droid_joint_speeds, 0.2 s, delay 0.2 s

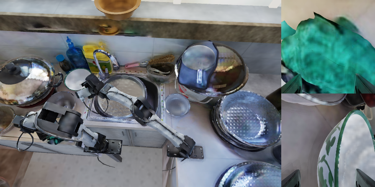R joints 60 167 151 -16 -11 -73, 345 417 57, 26 82 -51, 52 33 79, 62. L joints 82 96 56 -45 5 39, 55 521 42, 10 8 -99, 68 -73 1, 60. Camera -142 9 916, 49 3 -87, 7 -100 0

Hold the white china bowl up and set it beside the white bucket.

[0.00, 0.11, 0.22, -0.08, -0.03, 0.01, 0.78, -0.04, 0.09, -0.04, 0.05, -0.02, -0.03, 0.45]
